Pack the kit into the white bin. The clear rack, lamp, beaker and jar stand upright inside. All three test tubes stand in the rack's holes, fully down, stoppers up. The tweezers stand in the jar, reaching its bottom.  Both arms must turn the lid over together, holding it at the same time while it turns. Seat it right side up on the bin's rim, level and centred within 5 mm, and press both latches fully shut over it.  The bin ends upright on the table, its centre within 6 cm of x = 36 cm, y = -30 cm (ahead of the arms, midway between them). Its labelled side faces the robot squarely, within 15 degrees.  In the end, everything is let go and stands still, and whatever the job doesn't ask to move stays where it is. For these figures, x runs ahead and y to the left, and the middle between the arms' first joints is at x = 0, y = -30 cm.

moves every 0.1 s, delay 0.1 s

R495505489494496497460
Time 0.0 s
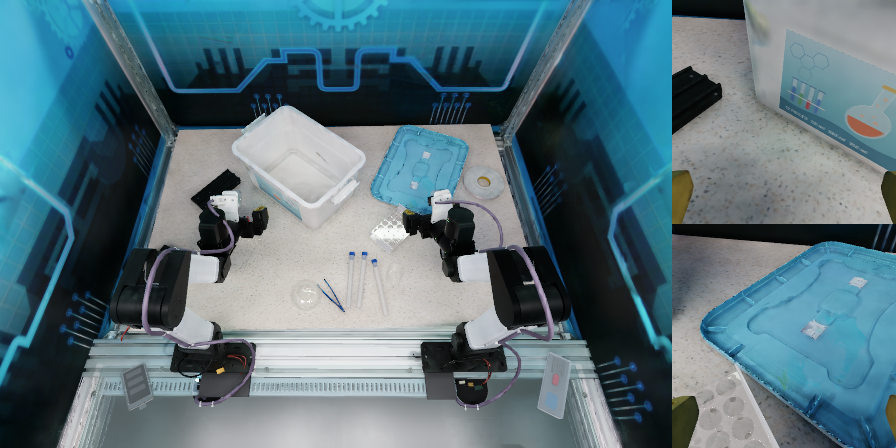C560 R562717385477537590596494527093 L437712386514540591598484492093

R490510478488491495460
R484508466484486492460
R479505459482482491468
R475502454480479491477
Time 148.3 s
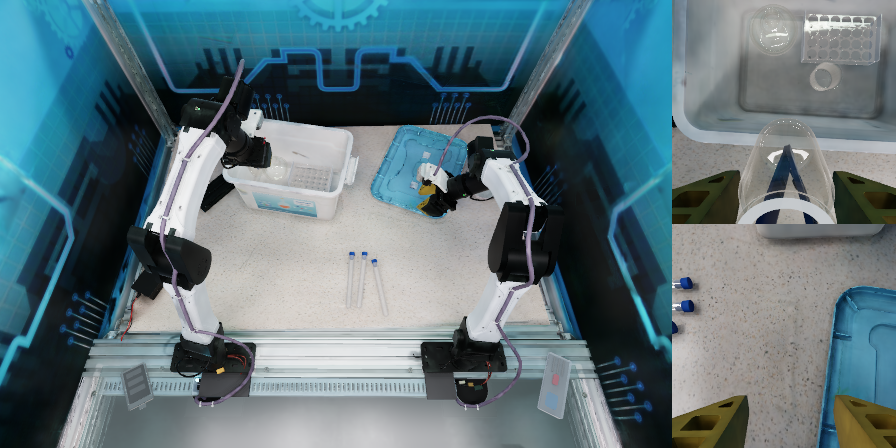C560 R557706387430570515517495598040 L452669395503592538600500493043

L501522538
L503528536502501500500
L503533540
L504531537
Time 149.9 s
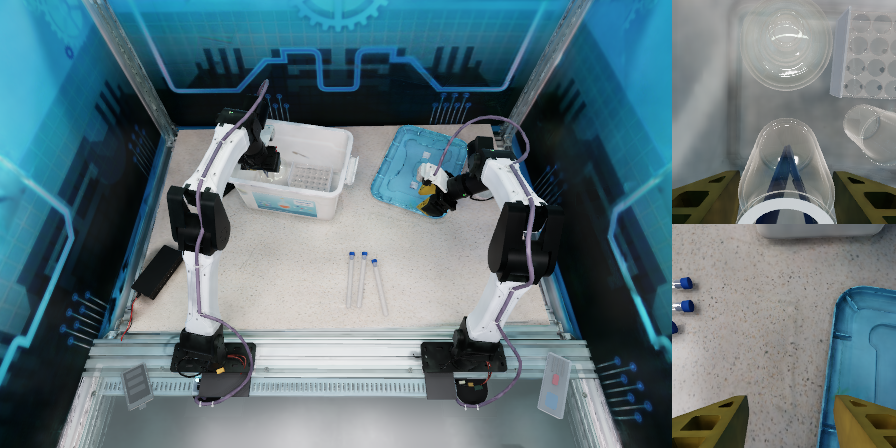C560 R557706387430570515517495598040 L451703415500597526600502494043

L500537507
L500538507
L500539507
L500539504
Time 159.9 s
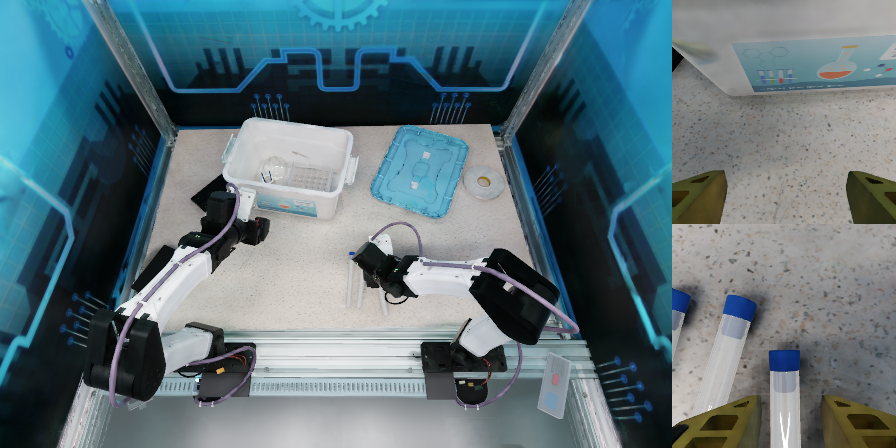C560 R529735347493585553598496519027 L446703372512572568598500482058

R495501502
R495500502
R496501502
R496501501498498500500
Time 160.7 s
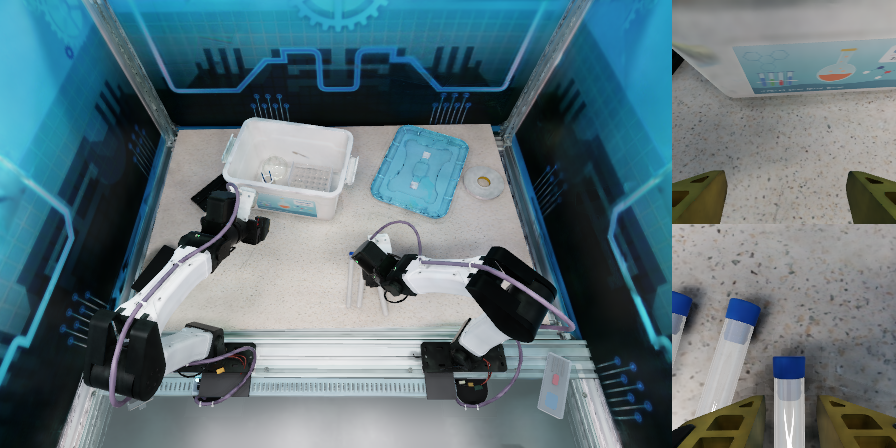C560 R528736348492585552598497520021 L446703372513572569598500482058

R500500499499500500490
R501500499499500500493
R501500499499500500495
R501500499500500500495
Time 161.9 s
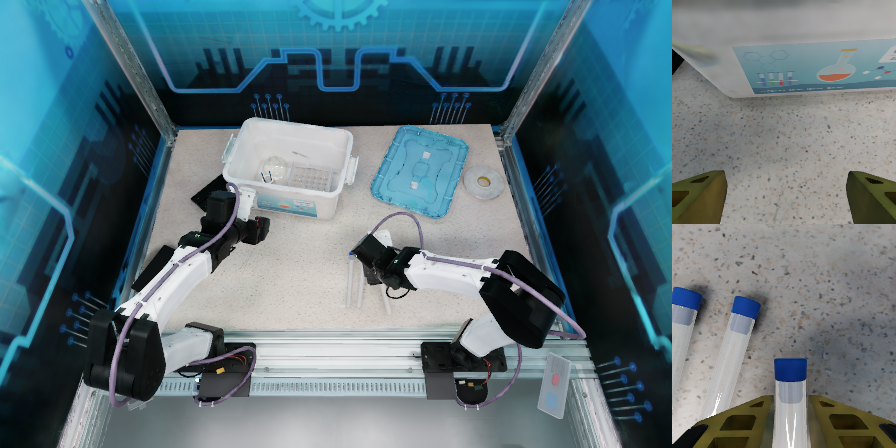C560 R529730347494588548598494521014 L446703372513572569598500482058

R497482503504501503500
R498486503503501503500
R498488503503501503500
R498489503503501503500
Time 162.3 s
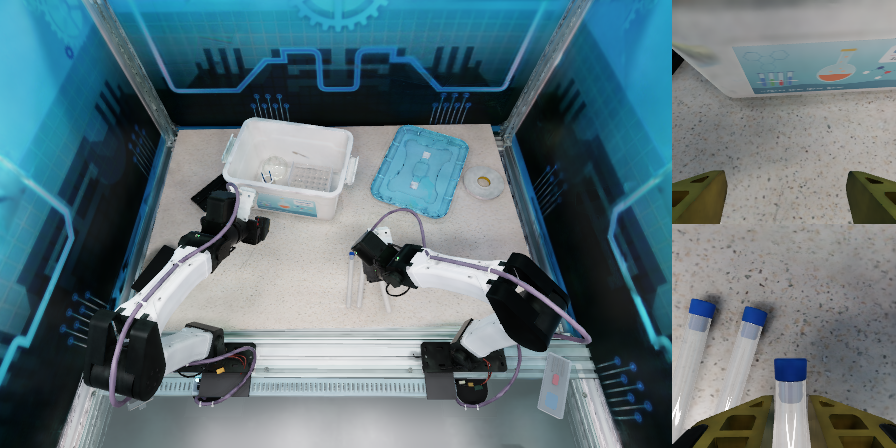C560 R528727347494587548598495521014 L446703372513572569598500482058

R498489503504501503500
R498489503504501503500
R498490503503501502500
R499494502
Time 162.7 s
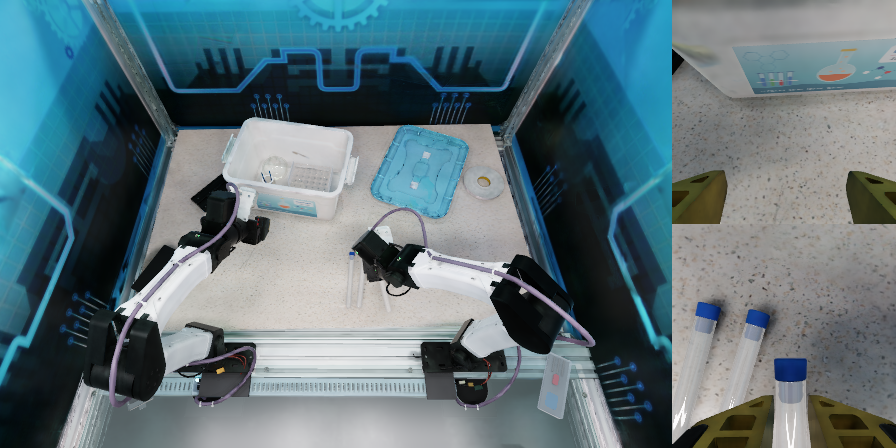C560 R528725348492586550598497521014 L446703372513572569598500482058

R500498502
hold
hold
R512481497499504497500
R523464493498508495500
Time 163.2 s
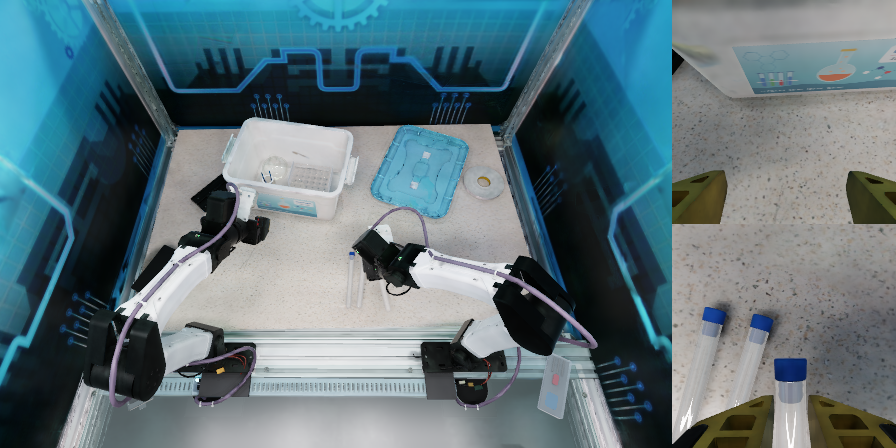C560 R528724348492586550598497521014 L446703372513572569598500482058

R527460500502513500500
R531470507505518503500
R541498509503521503500
R546515509502522502500
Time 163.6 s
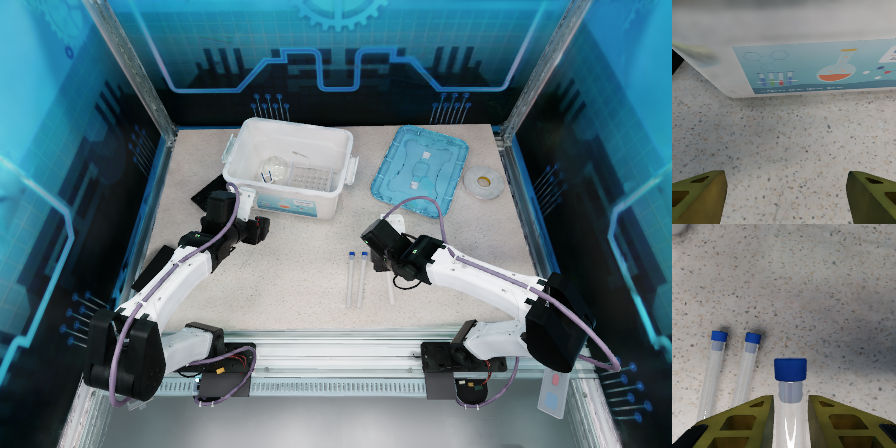C560 R533711349494584555600501510014 L446703372513572569598500482058

R538520505501517501500
R533526501501514500500
R529527501501512500500
R523523501501509500500
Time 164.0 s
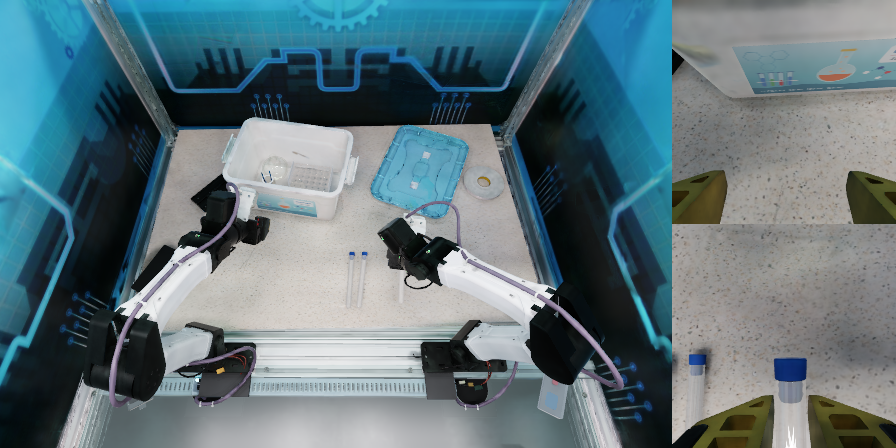C560 R544716350503584555600502492014 L446703372513572569598500482058

R519520500500508499500
R513517500501506499500
R513519501501506500500
R513522501500506499500
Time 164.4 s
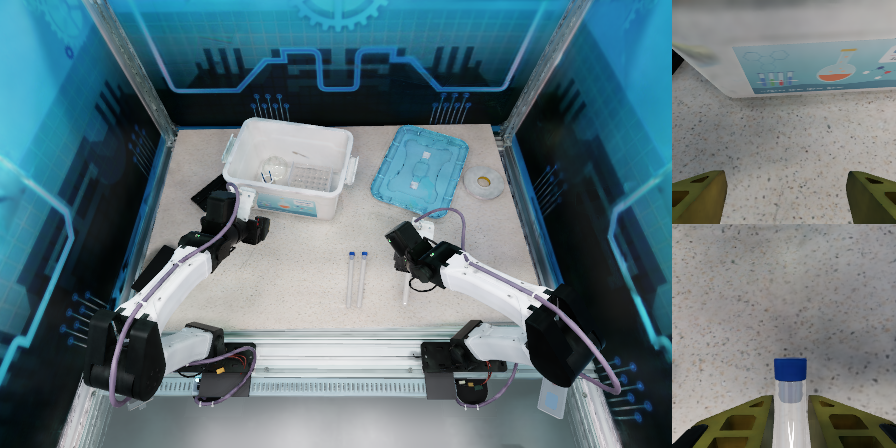C560 R549720350507584554599501485014 L446703372513572569598500482058

R510522502501505500500
R506524503501504500500
R506527501500503499500
R506527501500503499500
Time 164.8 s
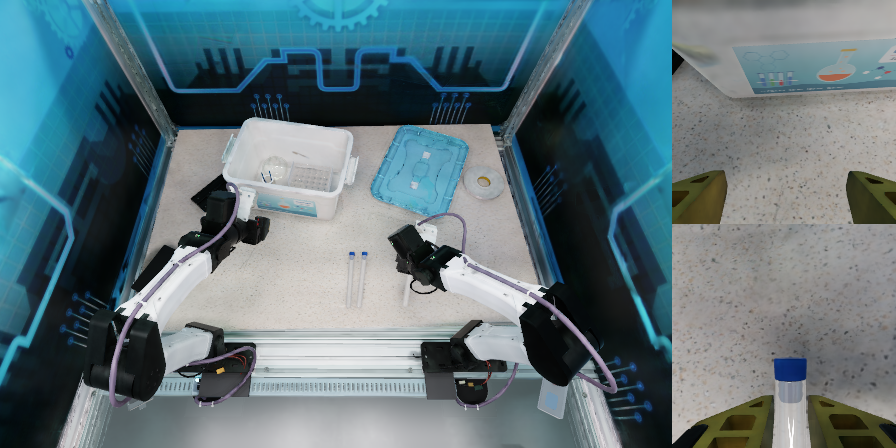C560 R551725350508584554598502482014 L446703372513572569598500482058

R507526500500503498500
R507524498499502498500
R507522497499502498500
R508519496498502497500
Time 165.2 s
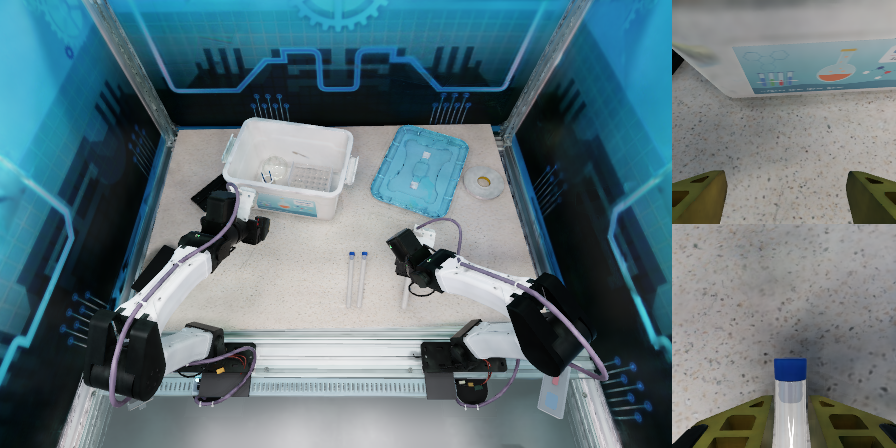C560 R551730350509584553598502481014 L446703372513572569598500482058

R509518495498502497500
R510518494497502496500
R511517492497502496500
R511517492497502496500
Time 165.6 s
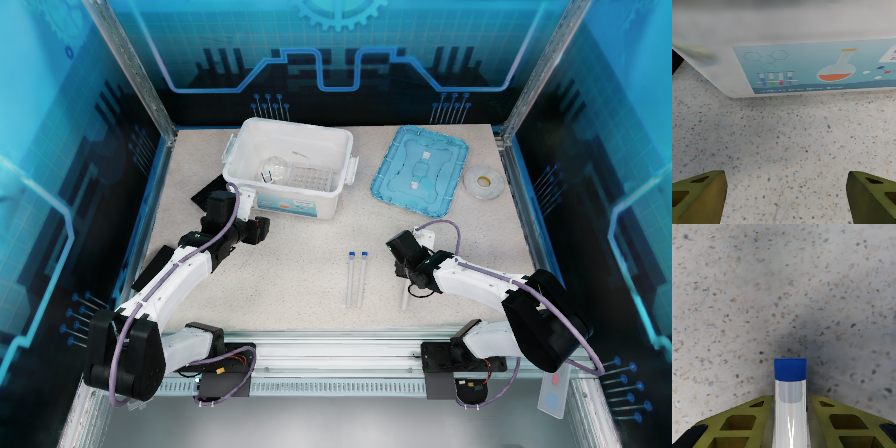C560 R551732350510585552598501481014 L446703372513572569598500482058

R511516492497501496500
R511515492497501496500
R510514493497501497500
R509513494498501497500
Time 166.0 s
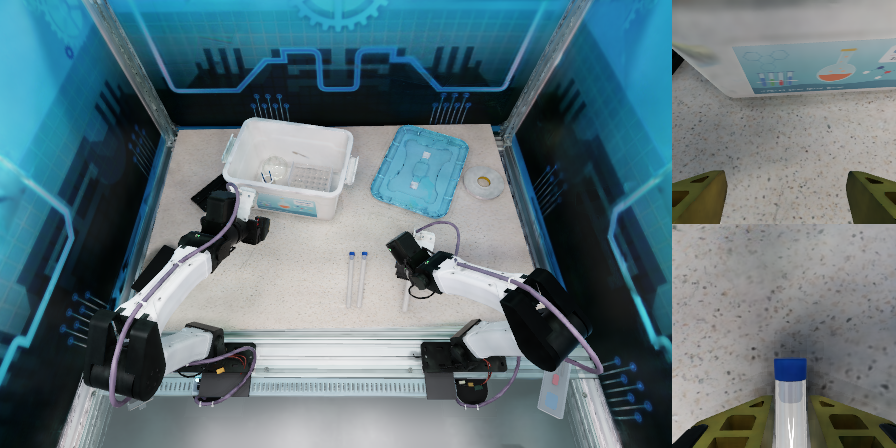C560 R552733349511585552598500480014 L446703372513572569598500482058

R509513494498501497514
R508513494498501497513
R508512494498501497508
R507510495498501497500
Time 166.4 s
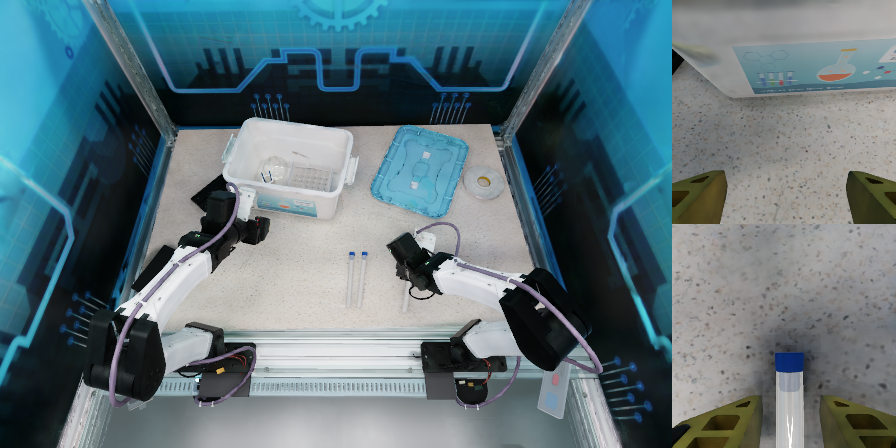C560 R553734349511585551598499480026 L446703372513572569598500482058

R505505498
R502502500
hold
hold
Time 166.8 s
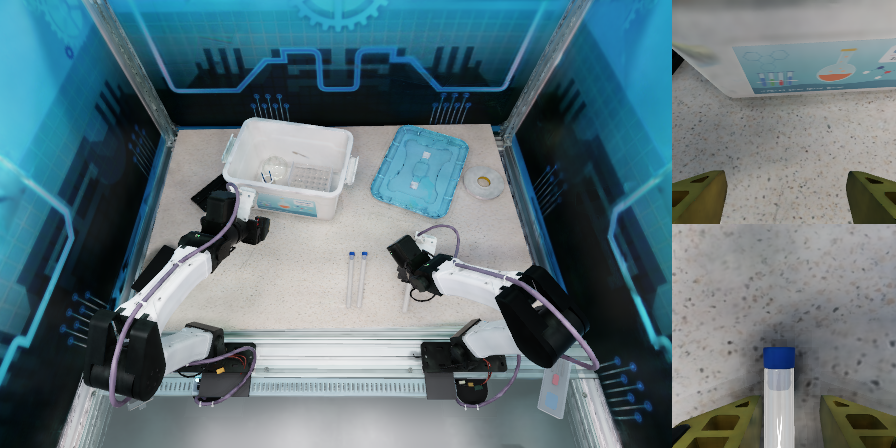C560 R554736348513586550598497479026 L446703372513572569598500482058

hold
hold
R507493491495500497500
R513485483491500494500
R510469485493503496500
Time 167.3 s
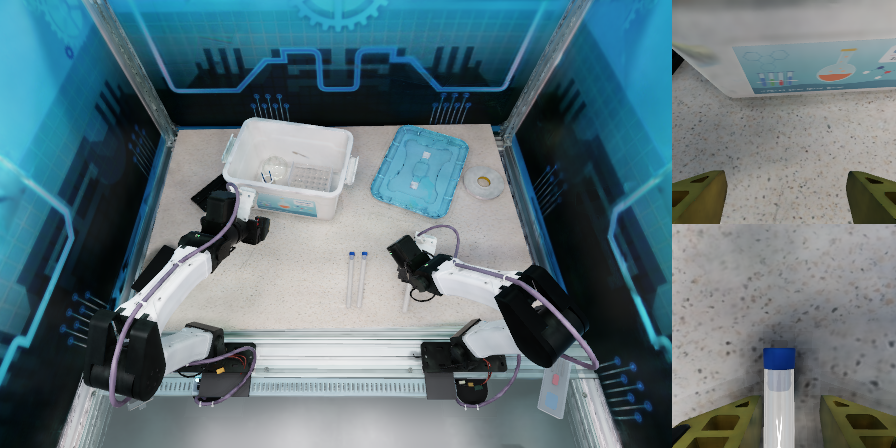C560 R555736347515586549598495479026 L446703372513572569598500482058

R504454492497506500500
R483443498501504504500
R467440498502502505500
R458453493500499504500
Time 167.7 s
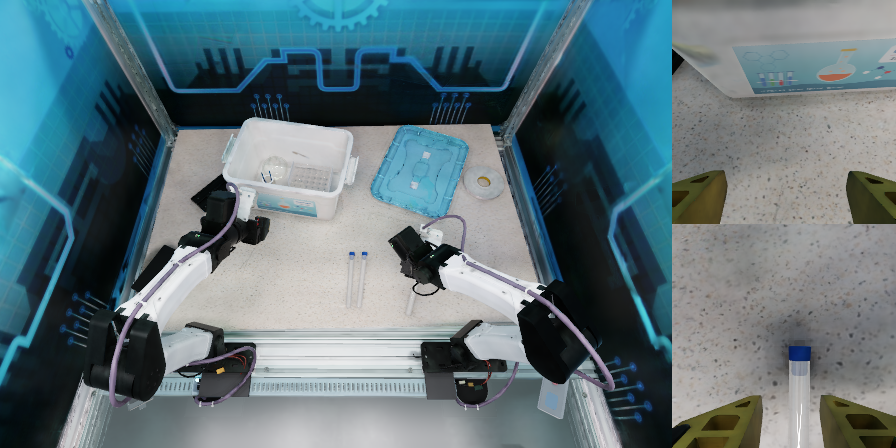C560 R553723347515587548597496476026 L446703372513572569598500482058

R459467489498499502500
R465481487496500500500
R475488488496501499500
R472488491497498500500
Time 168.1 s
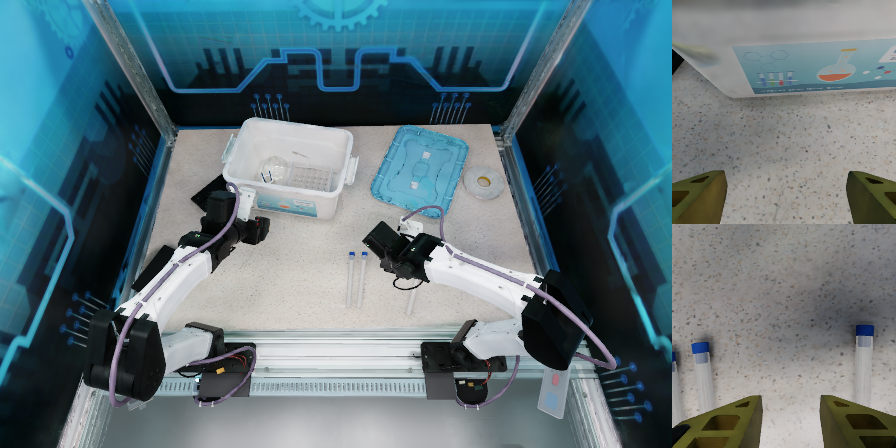C560 R539714345510587548598500479026 L446703372513572569598500482058

R467490492498495500500
R459492492498492500500
R462494493498492500500
R468496494498493500500
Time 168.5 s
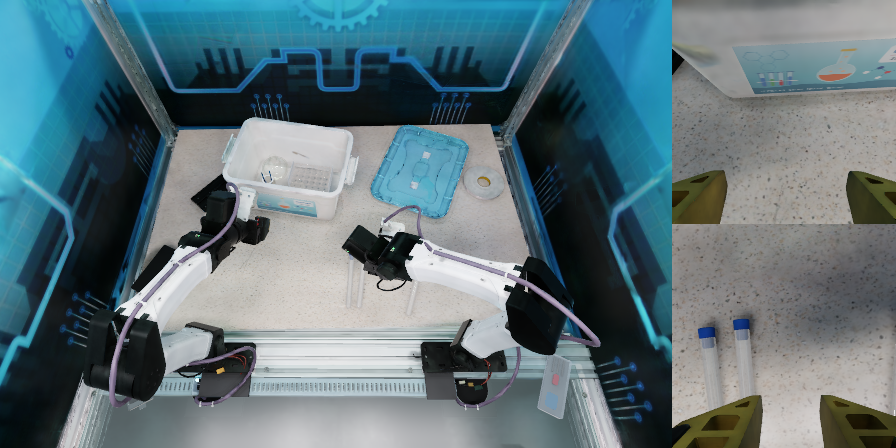C560 R528713344507588547599500485026 L446703372513572569598500482058

R473498495499495500500
R474499495499496501500
R476502497500497503500
R478503499501498504500
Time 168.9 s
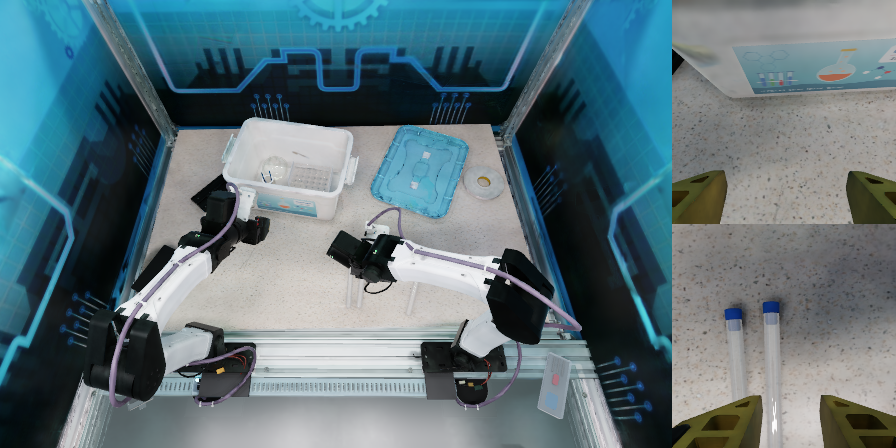C560 R521715342507588546599498490026 L446703372513572569598500482058

R480506500501498504500
R483508500501498504500
R487506499500498503500
R493506497499498501500
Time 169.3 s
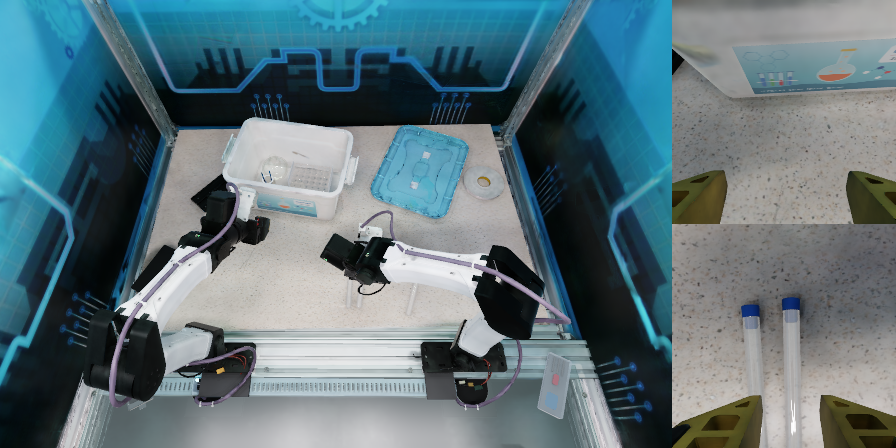C560 R517718343504588547600500491026 L446703372513572569598500482058

R498507494
R501510492498498497500
R503510491497498496500
R502509492497498496500
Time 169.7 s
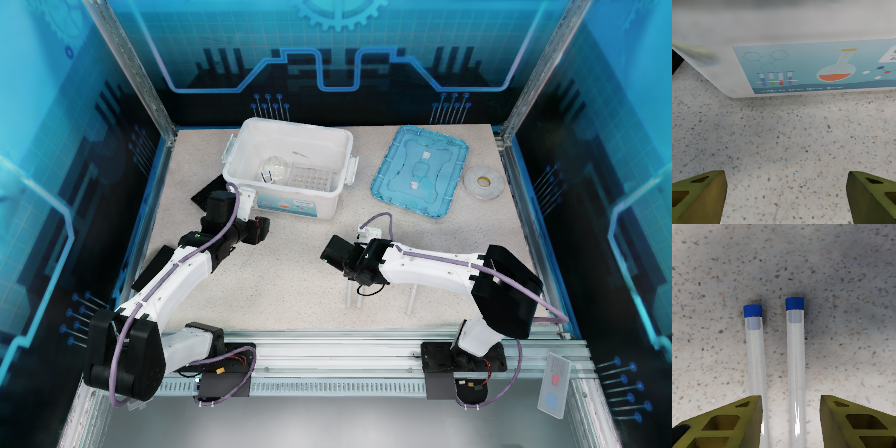C560 R517720343504588547600500491026 L446703372513572569598500482058

R503508492497498497500
R502506493498498497500
R501505493498498498500
R499503494
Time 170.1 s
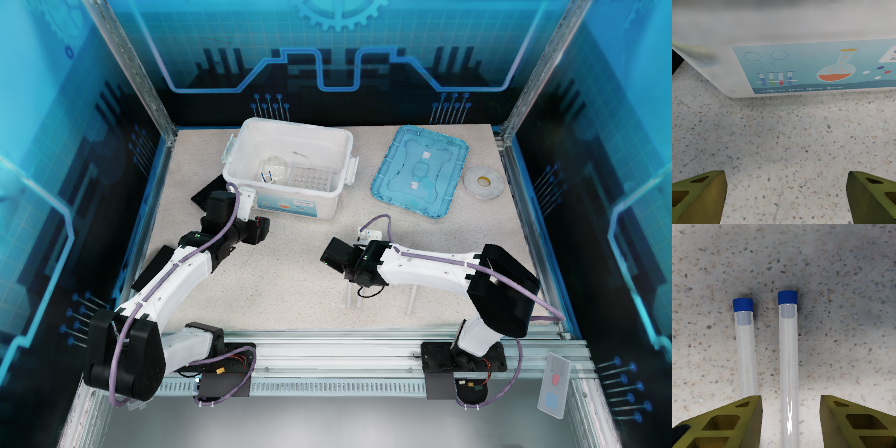C560 R518721342506589546600498491026 L446703372513572569598500482058

R499502494
R499502494
R499502494
R500502495
R501502497
R501501498
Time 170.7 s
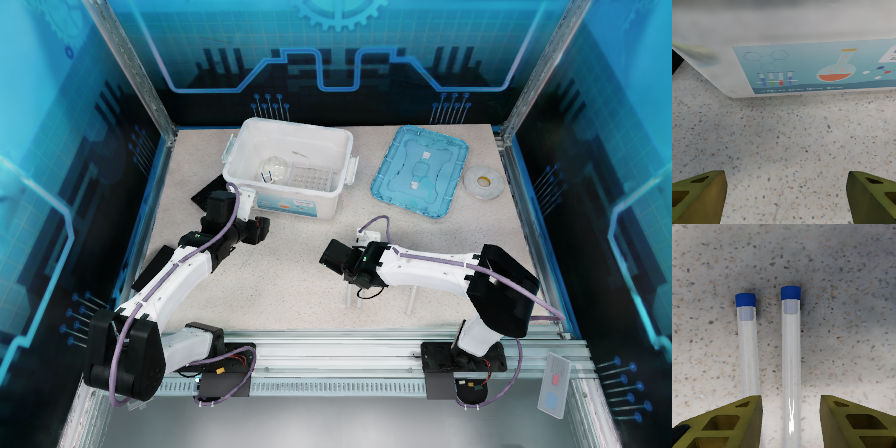C560 R518722342506589546600498492026 L446703372513572569598500482058

R500501498
R500501498
R500501498
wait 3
R494509496494499503500
R487518494489497507500
R488526495486498507500
R490528499487498506500
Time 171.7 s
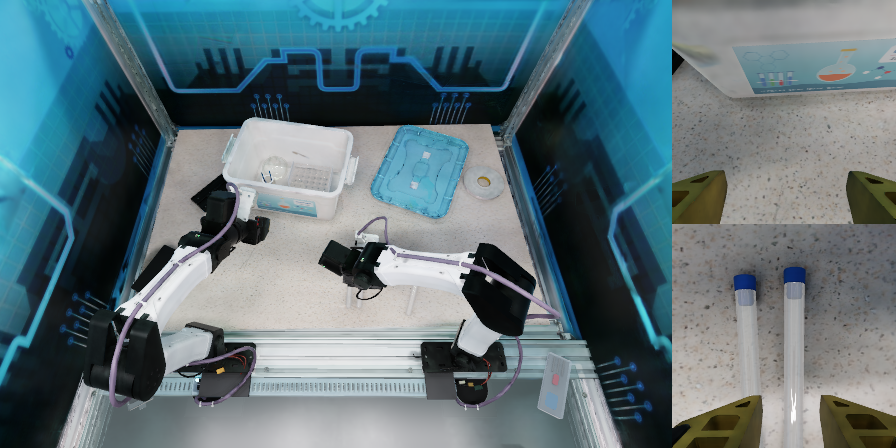C560 R517725339504592540600498494026 L446703372513572569598500482058

R495525504489500504500
R498522505492501503500
R500516505495501502500
R502512506497501501500
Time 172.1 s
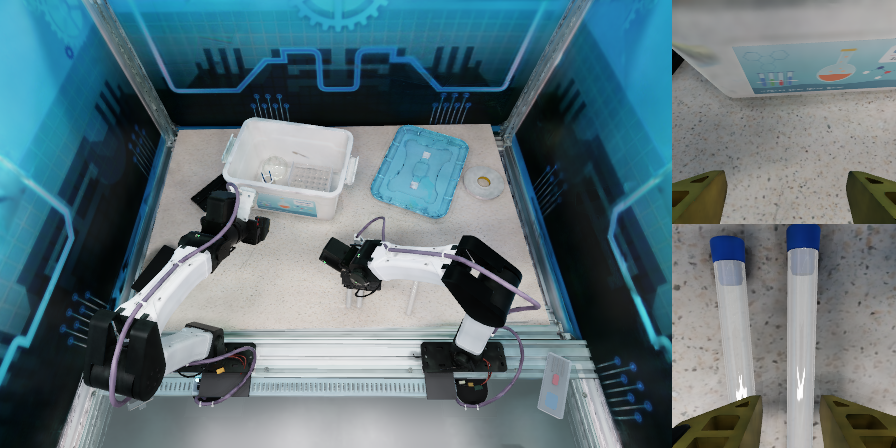C560 R516733339504596529600498494026 L446703372513572569598500482058

R502507506
R502504506500502501500
R502502506
R501502505
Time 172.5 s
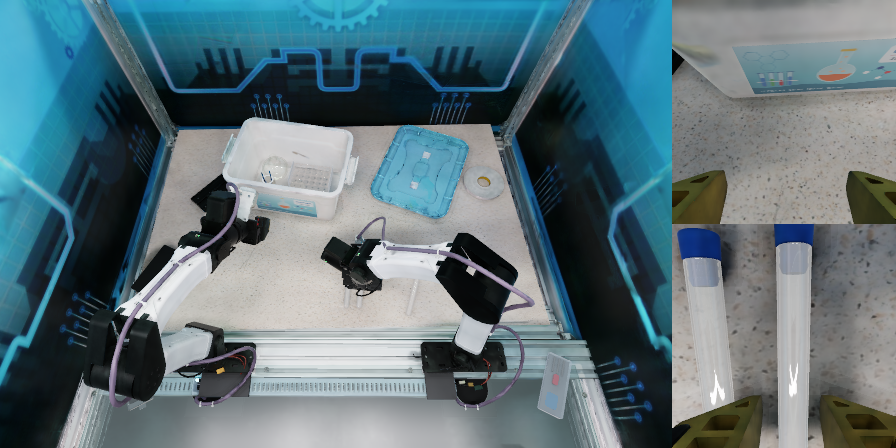C560 R517735340505596527600497493026 L446703372513572569598500482058

R501502505
R500501506
R499501506501501501495
R499501506501501501495
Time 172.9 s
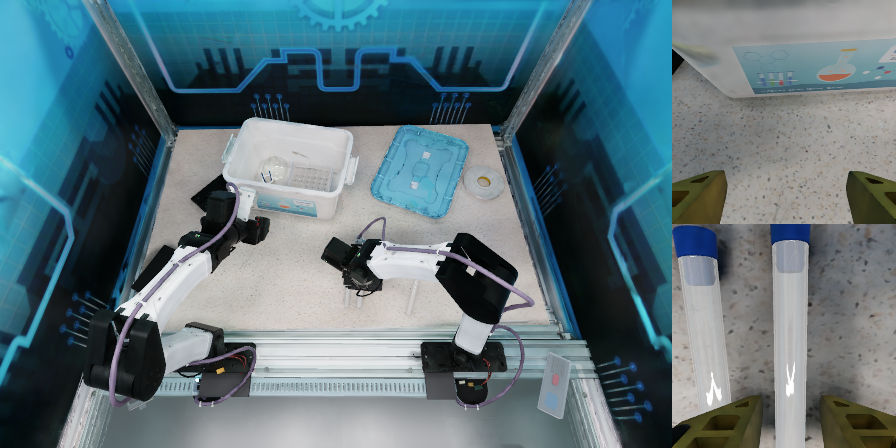C560 R518735340505596527600497493025 L446703372513572569598500482058

R499500505500501501490
R499500504500501501490
R499500502500500501491
R499499501500500500493
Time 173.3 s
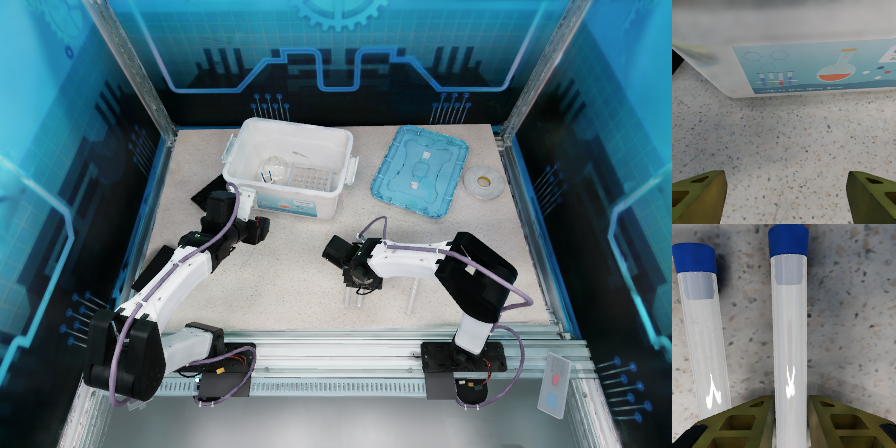C560 R518736341505596527600498491014 L446703372513572569598500482058

R499499500500499500495
R499500500500499500495
R503496498499500499505
R506492495498500497500
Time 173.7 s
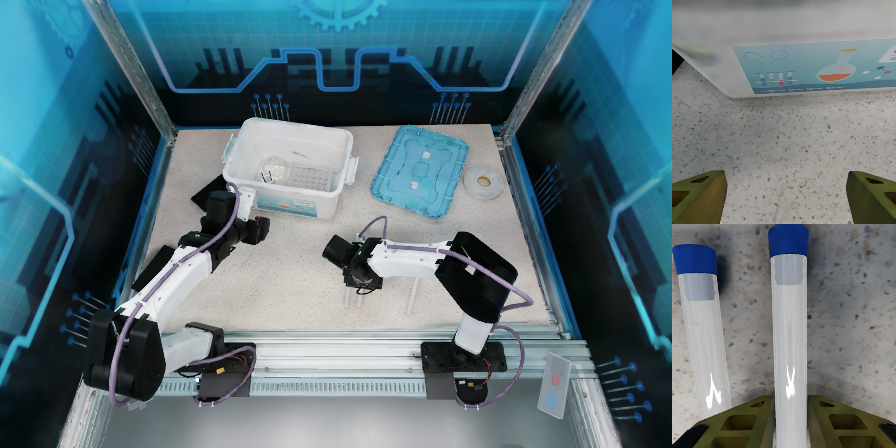C560 R518736341505596527600498492014 L446703372513572569598500482058

R507484495498500497500
R508476494497500496500
R504469497499500498500
R499464500
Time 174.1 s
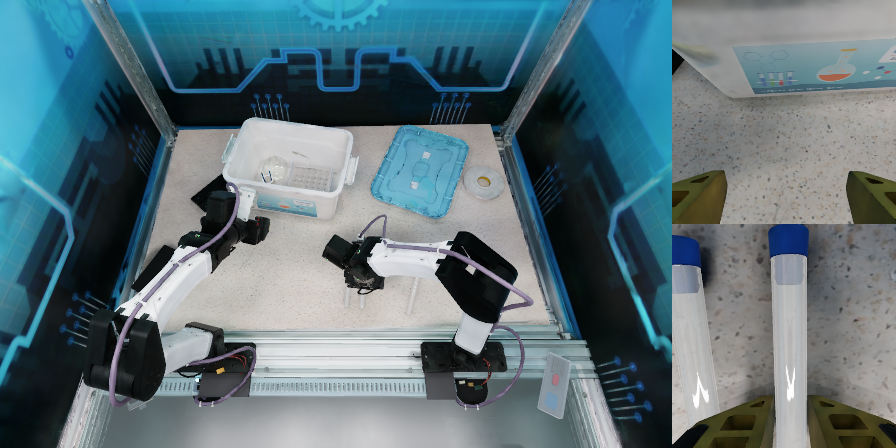C560 R519734340508596525599494492014 L446703372513572569598500482058

R496465502502500504500
R494469503503500505500
R496476502502500504500
R498481501502500503500
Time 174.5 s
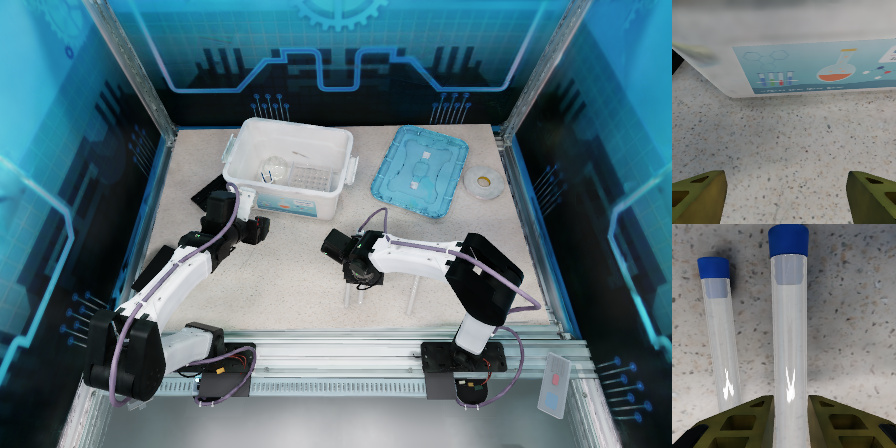C560 R518729341507596526600495492014 L446703372513572569598500482058

R498483501
R499484501
R499484501
R499484501
R498485501
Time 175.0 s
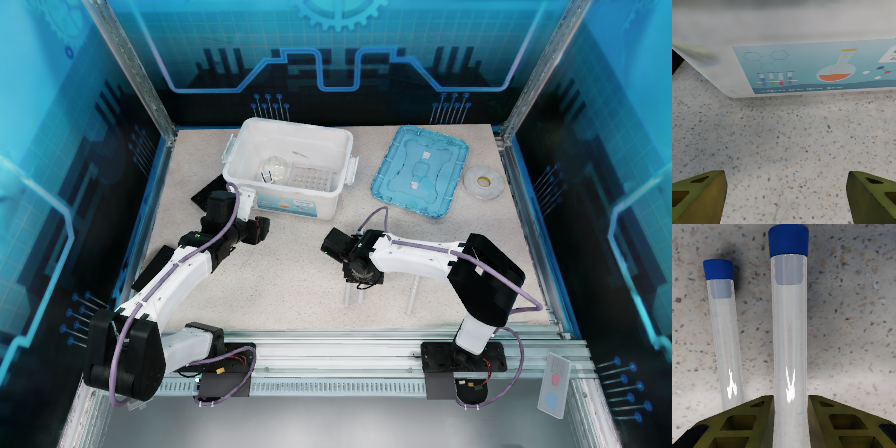C560 R518727341506596526600496492014 L446703372513572569598500482058

R498490501
R500497500
hold
hold
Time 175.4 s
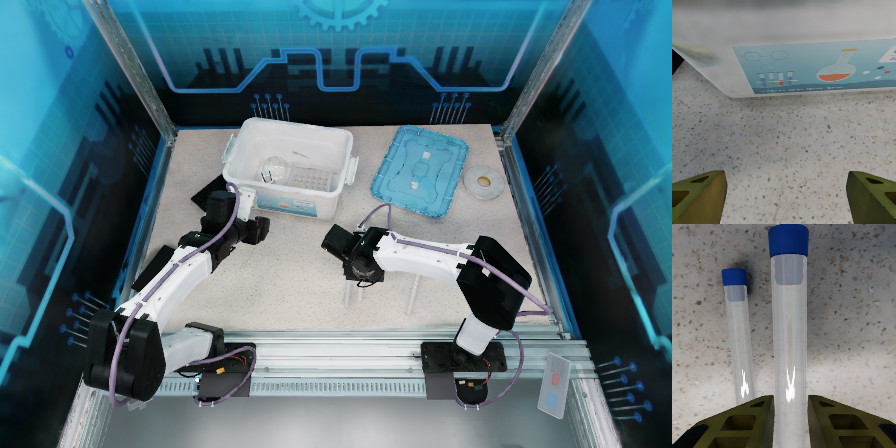C560 R517724341504596528600498492014 L446703372513572569598500482058

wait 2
R511481495497493497500
R521461490495487494500
R533459494498482498500
R540468499502480503500
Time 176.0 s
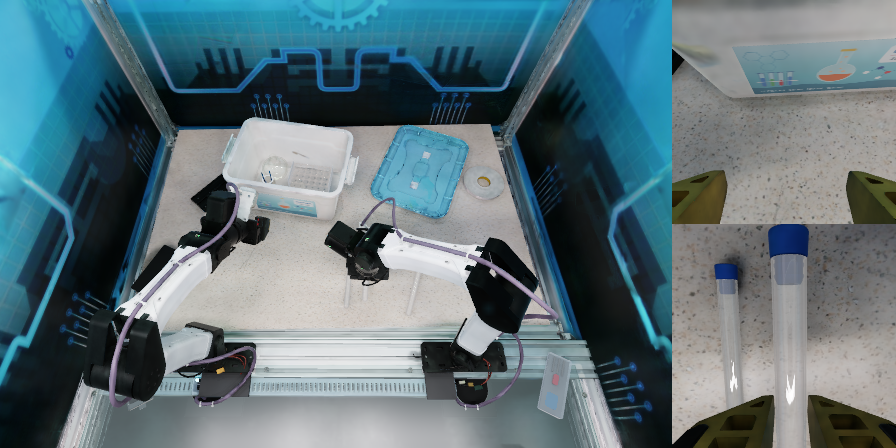C560 R520718341504596526600497498014 L446703372513572569598500482058

R535489498501484502500
R536508495499486498500
R533517495499487498500
R535518496500489499500
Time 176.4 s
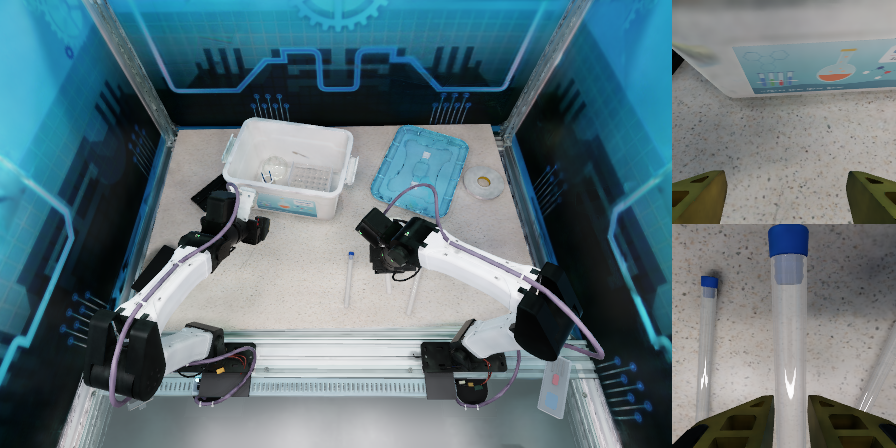C560 R533711341498596529599499510014 L446703372513572569598500482058

R535516499502492501500
R531516501504493502500
R532521501503494502500
R519516502503494502500
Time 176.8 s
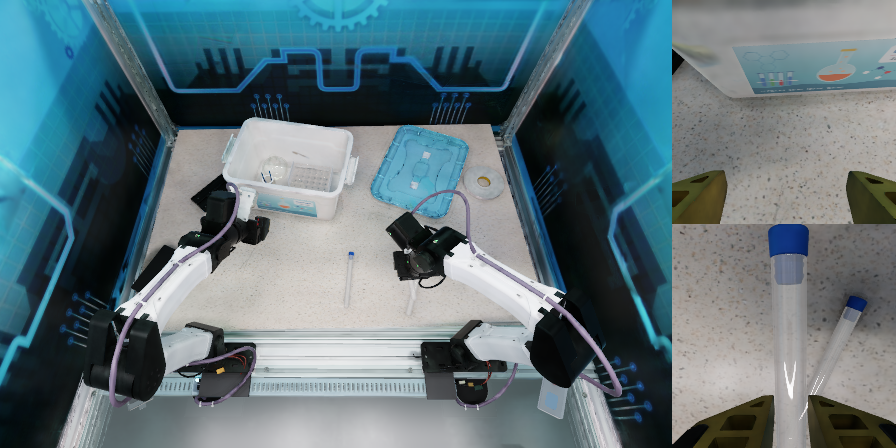C560 R548715339498596529599498514014 L446703372513572569598500482058

R518516501502497502500
R520519500502500502500
R518518499
R514516500501502501500
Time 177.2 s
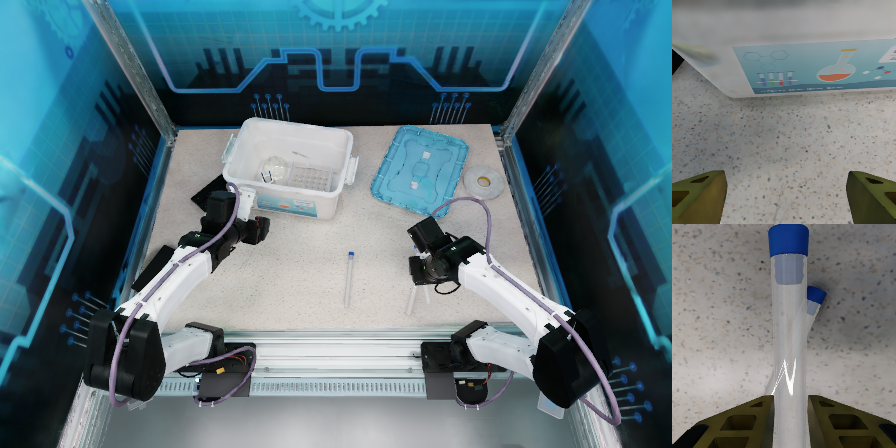C560 R557720338499596529599498512014 L446703372513572569598500482058

R508513503502502502500
R508515504503502502500
R508516505503501502500
R504517507504500503500
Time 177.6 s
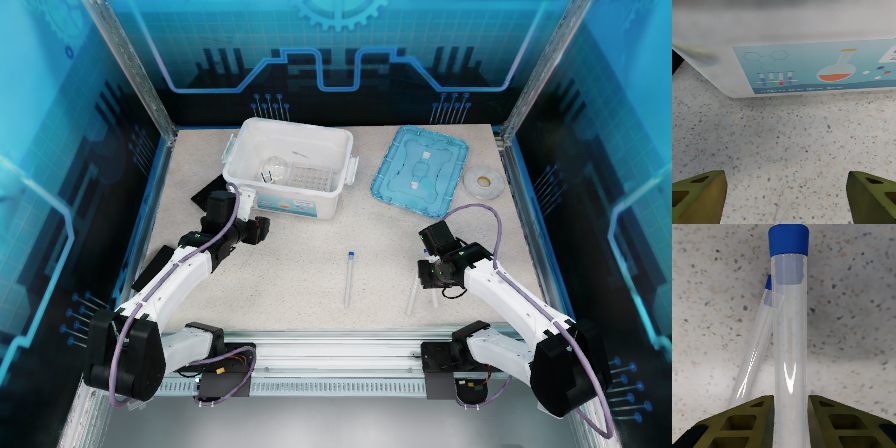C560 R562723337501596529600497508014 L446703372513572569598500482058

R502517509505500503500
R500519508504500503500
R499519508504500503500
R498519506503500503500
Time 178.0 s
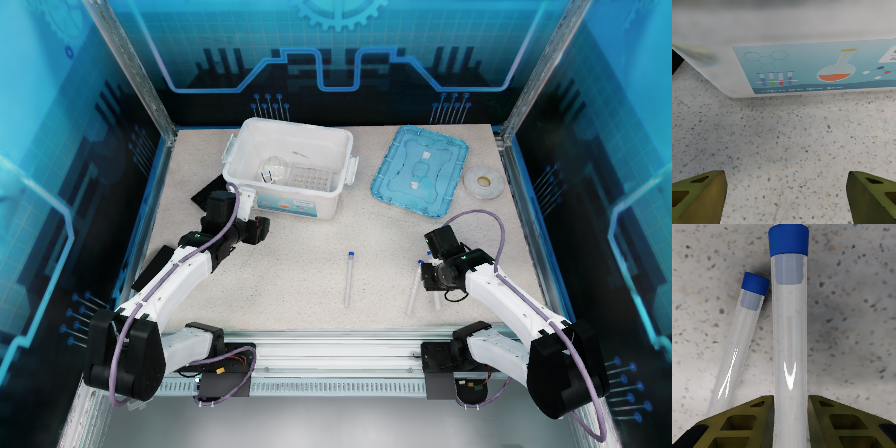C560 R565728337501595530600497506014 L446703372513572569598500482058

R498519504
R498517502501500501500
R498515501500500501500
R498514500499500501500
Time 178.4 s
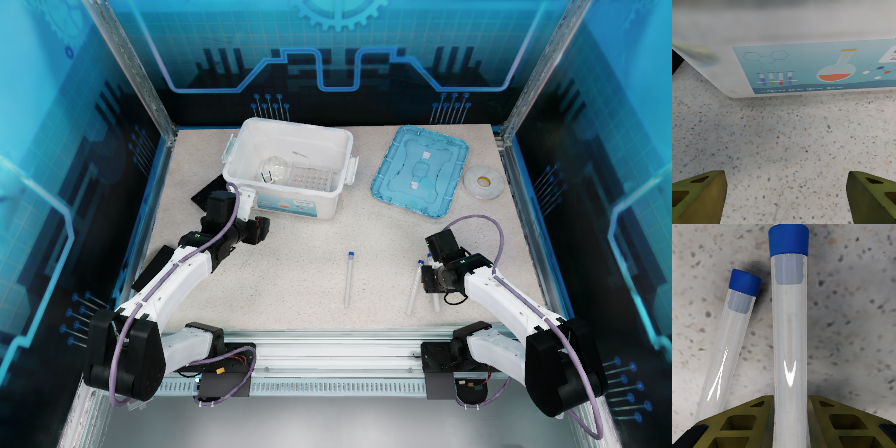C560 R565731337500595531600498506014 L446703372513572569598500482058

R499513498
R499513497498500500500
R499512496
R499511497
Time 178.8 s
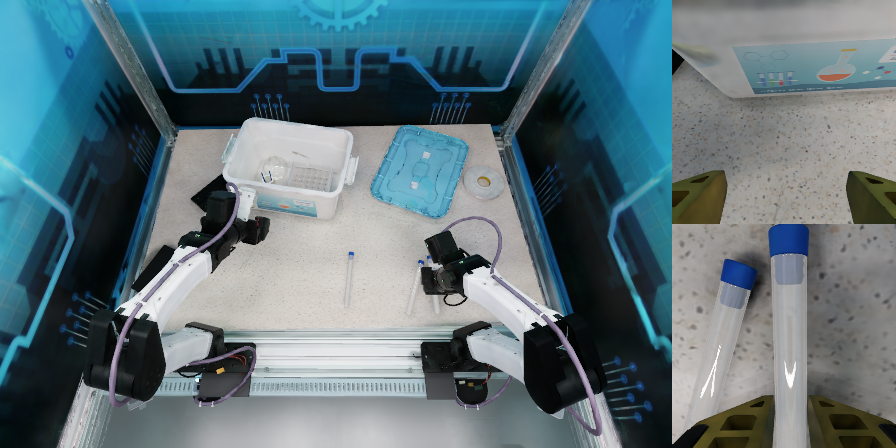C560 R565733336501596529600497506014 L446703372513572569598500482058

R499509497499500500500
R499508498
R499508499
R499508499499500501514
